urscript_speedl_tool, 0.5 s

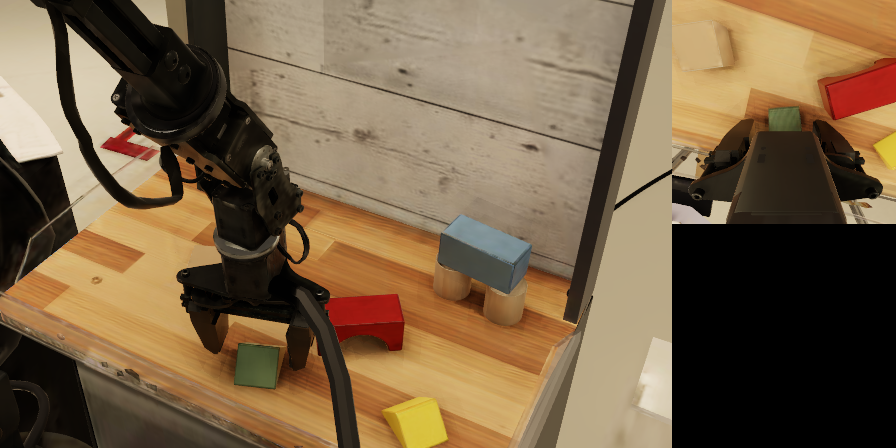R -54 431 418, 2 100 8, 97 0 -23, 50. Camera 456, 0 62 79, 100 0 0

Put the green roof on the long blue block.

speedl(in_tool([-0.002, 0.001, 0.014, 0.00, 0.00, 0.00]), a=5)
rq_move(213)
